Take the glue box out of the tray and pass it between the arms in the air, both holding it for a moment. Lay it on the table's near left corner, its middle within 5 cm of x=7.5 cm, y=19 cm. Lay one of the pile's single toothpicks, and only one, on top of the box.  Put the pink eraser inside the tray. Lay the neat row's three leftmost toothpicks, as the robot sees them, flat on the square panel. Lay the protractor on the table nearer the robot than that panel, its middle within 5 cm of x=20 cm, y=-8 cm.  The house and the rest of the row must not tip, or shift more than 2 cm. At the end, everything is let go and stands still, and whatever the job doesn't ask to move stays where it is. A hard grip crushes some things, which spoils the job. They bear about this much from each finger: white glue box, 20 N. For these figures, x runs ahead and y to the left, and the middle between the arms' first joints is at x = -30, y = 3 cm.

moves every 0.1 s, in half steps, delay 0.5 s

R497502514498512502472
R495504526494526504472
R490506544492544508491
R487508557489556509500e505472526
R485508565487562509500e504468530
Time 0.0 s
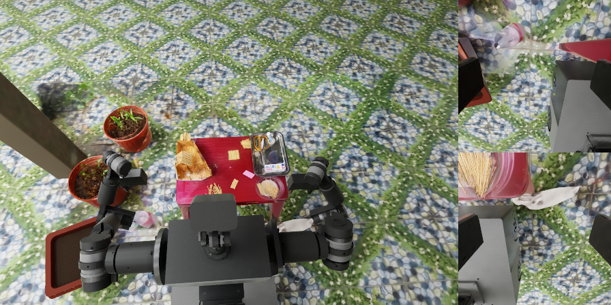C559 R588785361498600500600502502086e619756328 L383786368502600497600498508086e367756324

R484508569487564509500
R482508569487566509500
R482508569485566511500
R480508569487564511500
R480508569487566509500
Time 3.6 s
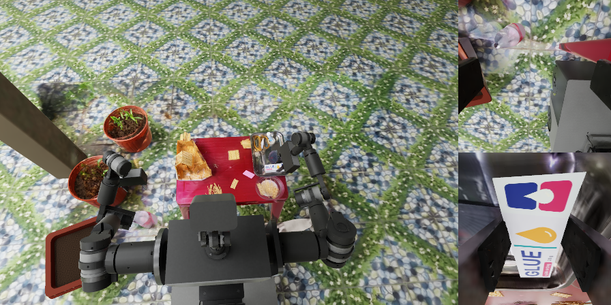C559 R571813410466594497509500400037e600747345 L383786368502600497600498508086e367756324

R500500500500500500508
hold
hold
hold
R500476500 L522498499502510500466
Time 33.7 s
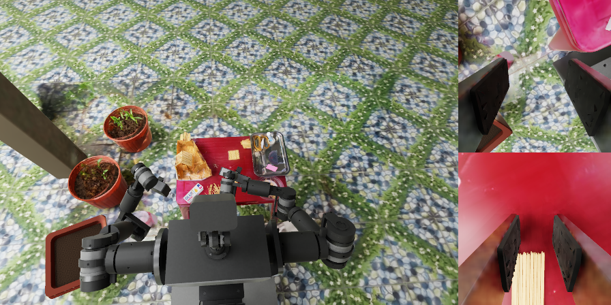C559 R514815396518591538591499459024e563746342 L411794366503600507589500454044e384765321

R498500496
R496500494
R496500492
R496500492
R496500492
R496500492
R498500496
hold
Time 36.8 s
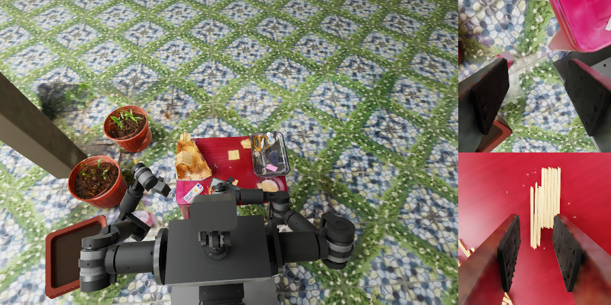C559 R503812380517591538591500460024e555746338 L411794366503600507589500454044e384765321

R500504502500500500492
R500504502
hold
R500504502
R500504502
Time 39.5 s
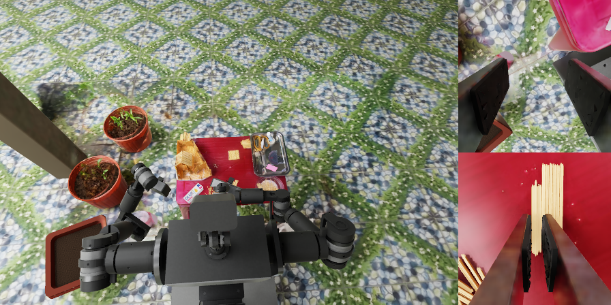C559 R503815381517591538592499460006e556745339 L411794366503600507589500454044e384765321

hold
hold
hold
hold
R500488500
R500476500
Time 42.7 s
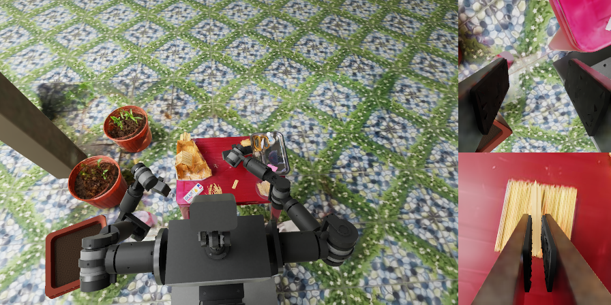C559 R508813432491591541597499524006e554731346 L411794366503600507589500454044e384765321

R500500500500500500519e508506500
hold
Re510506503
Re510506503
Re508506500
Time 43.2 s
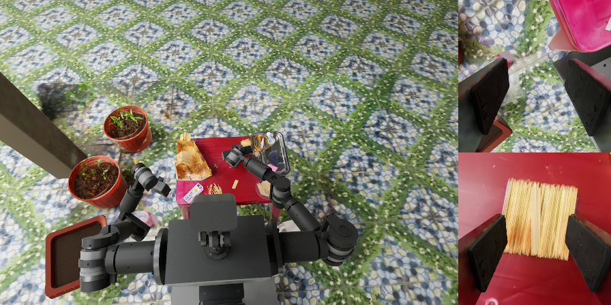C559 R508813432491591541597499524053e554731347 L411794366503600507589500454044e384765321

R502476500e527500513
R502454500e541492522
R536444502502502500500
R568440502500506500500
R602468503500508500500
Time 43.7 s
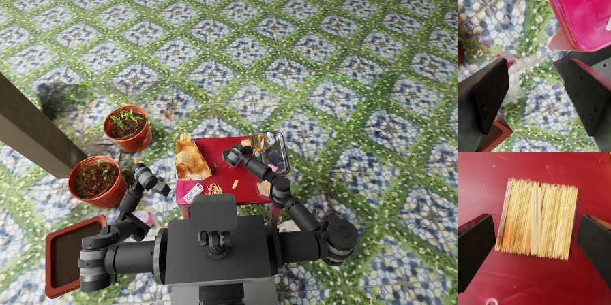C559 R508813431491591541597499524065e556731347 L411794366503600507589500454044e384765321

R620498502500512500500e606540498
R624508498498512500500e593546485
R624508498498512500500
R624506498498512500500
R622506498498510500500
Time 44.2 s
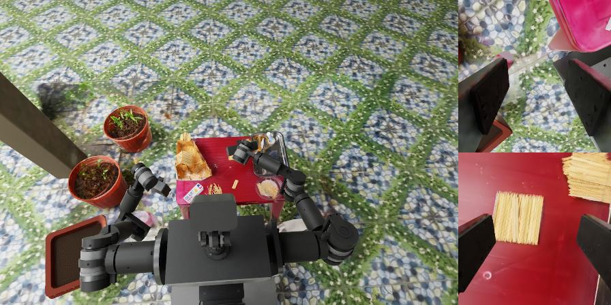C559 R517801431491591541598500521065e573730353 L411794366503600507589500454044e384765321

R612508500500510500500e562528471
R598512499500510500500e546532468
R556528497
R518536499
R502522498
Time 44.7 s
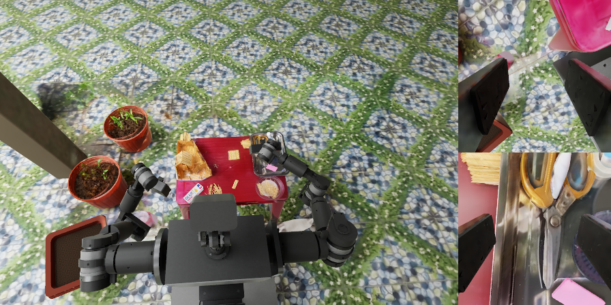C559 R550802432496591541599500510065e598738350 L411794366503600507589500454044e384765321

R500506498
hold
hold
R498512498498506500500
R498524496498514500500
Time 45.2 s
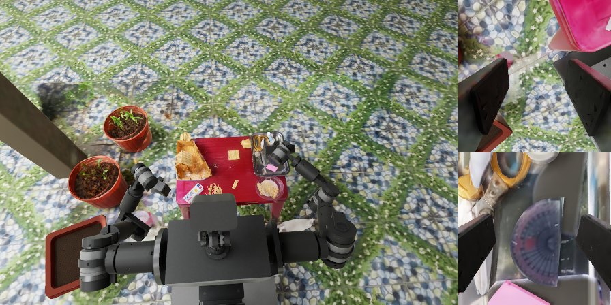C559 R567807432498591541600500505065e607743345 L411794366503600507589500454044e384765321

R498520496498510500500
R498514498500504500500
R498512500
R498512498
R500506498e490512495
Re490510497
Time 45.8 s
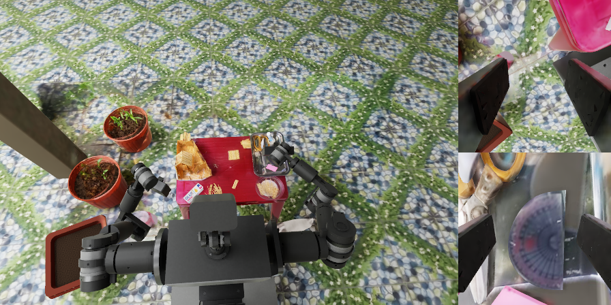C559 R567810431500591540600500499065e605744345 L411794366503600507589500454044e384765321

hold
hold
hold
hold
R500502500
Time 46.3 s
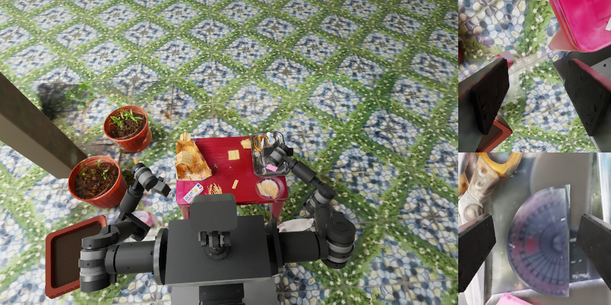C559 R566812431501591541600500498065e604746344 L411794366503600507589500454044e384765321

R502502498
R504502498
R502504500
R502504500
R502504498
R500504500
R500504500e488508497
R500504500e488510497
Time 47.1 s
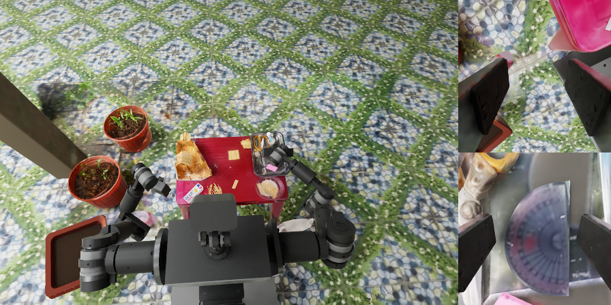C559 R567813431501591541600500498065e604746343 L411794366503600507589500454044e384765321

R498504500
R500504500
R500506500
R500504500
R500504500
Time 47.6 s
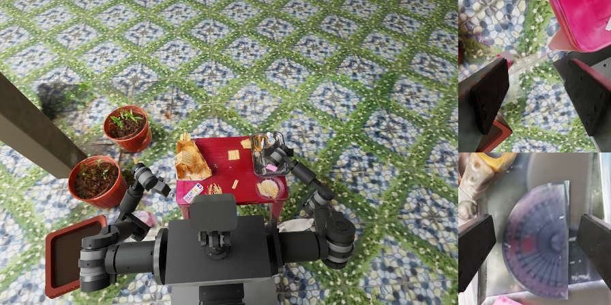C559 R567814431501591541600500498065e604748343 L411794366503600507589500454044e384765321

R500500500
R500500500
hold
R500498500
hold
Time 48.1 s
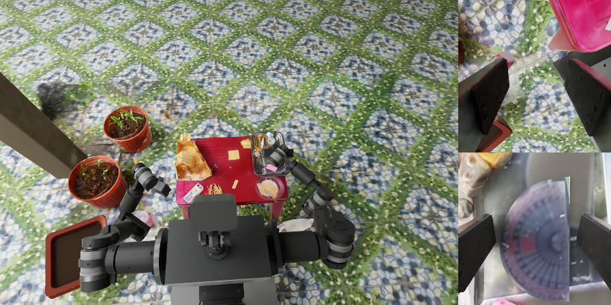C559 R567815431501591541600500497065e603748343 L411794366503600507589500454044e384765321

R500502500
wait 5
R500500500500500500495
R500500500500500500495
R500500498500500500494
R500500498500500500494
R500500500500500500494
R500500500500500500494
R500500500500500500494
R500500500500500500495
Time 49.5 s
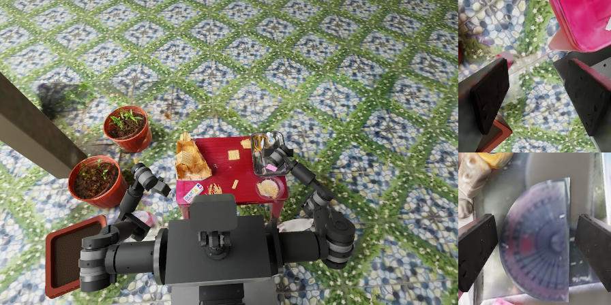C559 R567815431501591541600500498060e603748342 L411794366503600507589500454044e384765321

R500500500500500500495
R502500500500500500507
hold
hold
R500500498
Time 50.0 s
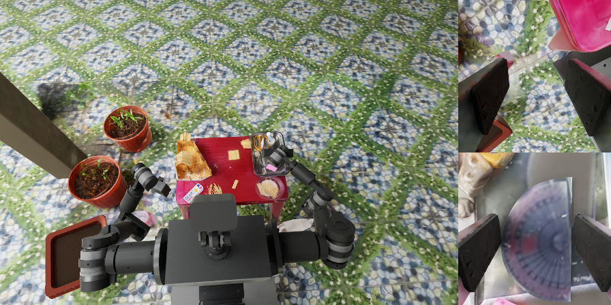C559 R567815431501591541600500498056e603748342 L411794366503600507589500454044e384765321

R500500500
hold
R500498498
R500496496
hold
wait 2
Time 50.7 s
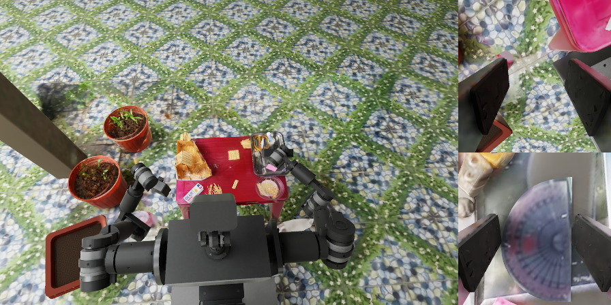C559 R567815431501591541600500498056e603748342 L411794366503600507589500454044e384765321

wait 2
R500478500
R500456500
R476438493500492500500
R451428483500484500500
R421458472500472500500
R398490461500464500500
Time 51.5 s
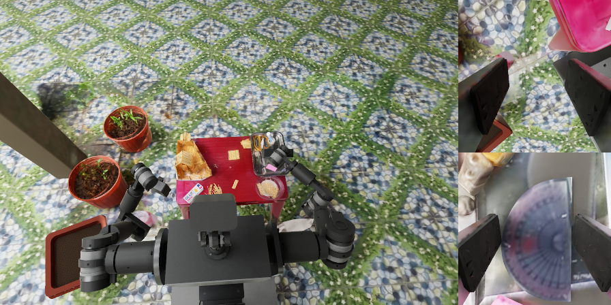C559 R567814430501591541600500498056e603748343 L411794366503600507589500454044e384765321

R390500456500462500500e460520496
R390500456500462500500e454518496
R388500456500464502500
R390500458500464500500
R390500458500462500500
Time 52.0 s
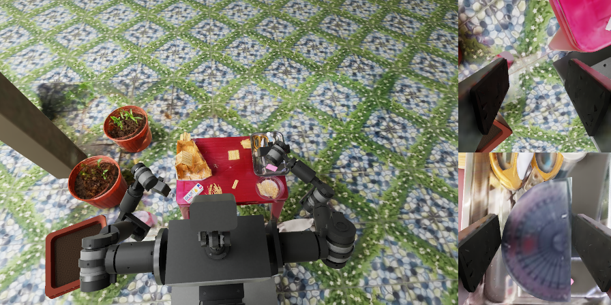C559 R554801426494591541599500513056e602745345 L411794366503600507589500454044e384765321

R388500456500462500500
R425526470500474500500
R461554486500488502500
R484552493
R496538498
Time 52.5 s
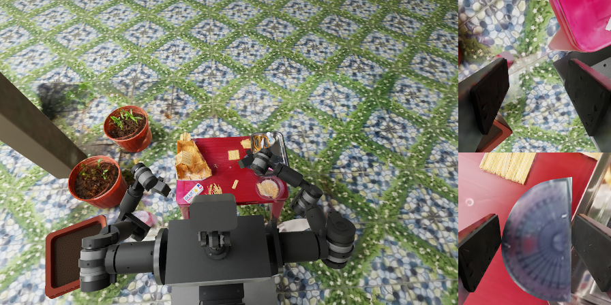C559 R524801413481591536588500548056e591748345 L411794366503600507589500454044e384765321

R500532500e506498502
R500528498e508494504
R502514500
hold
hold
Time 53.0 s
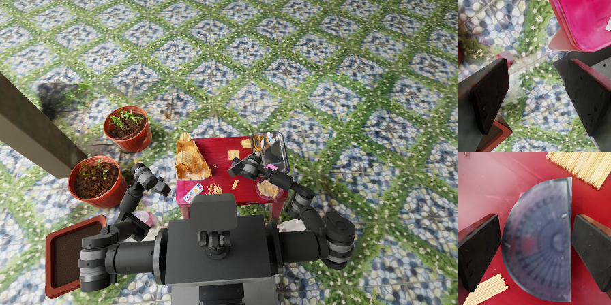C559 R510810408474591532579501561056e584750344 L411794366503600507589500454044e384765321

hold
R500500500500500500514
R500500500500500500509
hold
hold
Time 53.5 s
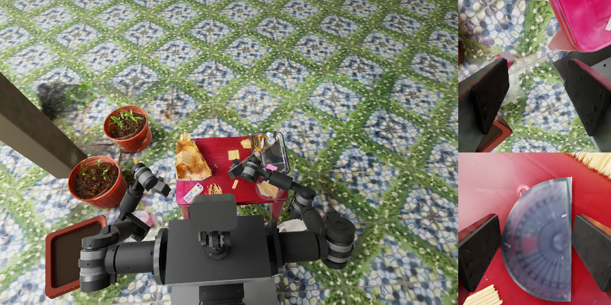C559 R510814408474591532578500562056e584749344 L411794366503600507589500454044e384765321

hold
hold
hold
hold
hold
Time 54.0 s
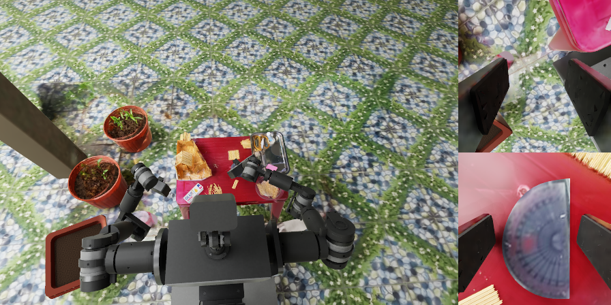C559 R510814408474591532578500562065e585749344 L411794366503600507589500454044e384765321

R500482496
R501464490
R519450473
R538444456
R559452445
R571464436
R576468432
R576468432
R567470439
R559476447
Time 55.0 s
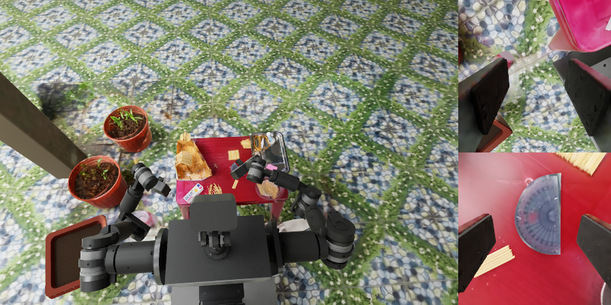C559 R515803400474591532578501562065e592749343 L411794366503600507589500454044e384765321

R542484462
R527490475
R513494489
R504498498
hold
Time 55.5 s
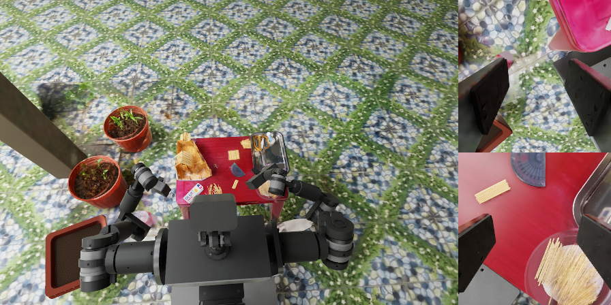C559 R534794383474591532578500562065e610753336 L411794366503600507589500454044e384765321

hold
hold
hold
hold
hold
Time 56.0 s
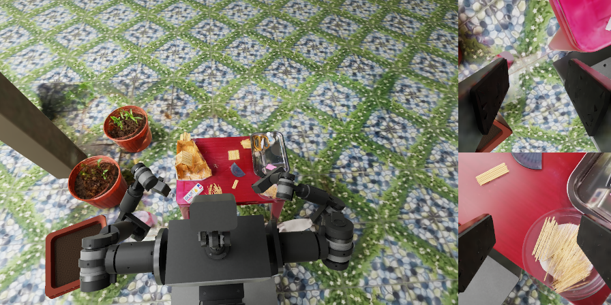C559 R539792378474591532578500562065e615753333 L411794366503600507589500454044e384765321

hold
hold
hold
hold
hold
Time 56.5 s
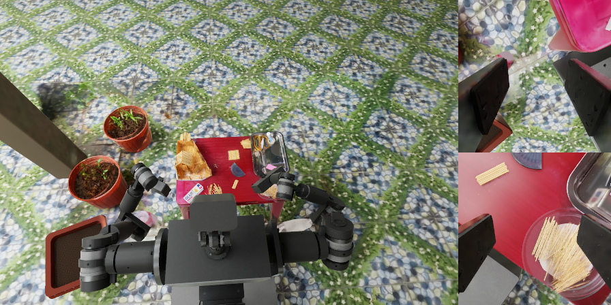C559 R539792378474591532578500562065e615753333 L411794366503600507589500454044e384765321

hold
hold
hold
hold
hold
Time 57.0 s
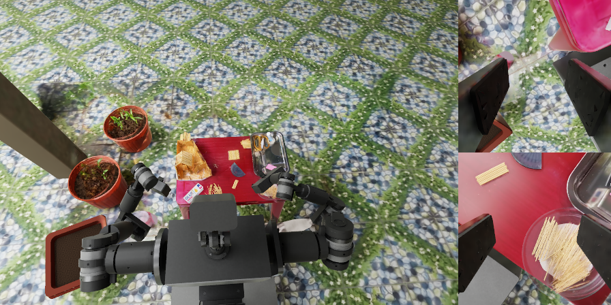C559 R539792378474591532578500562065e615753333 L411794366503600507589500454044e384765321

done
